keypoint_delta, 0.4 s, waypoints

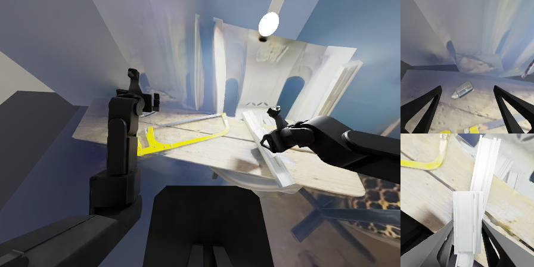R 252 411 200, -14 94 30, 91 0 42, 49. L -240 359 382, -9 55 83, 99 16 0, 99. Base. Camera 484, -1 87 50, 100 2 0

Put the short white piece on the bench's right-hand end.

R673498499511495503425496480 L500500500495499500504500500 B500500500
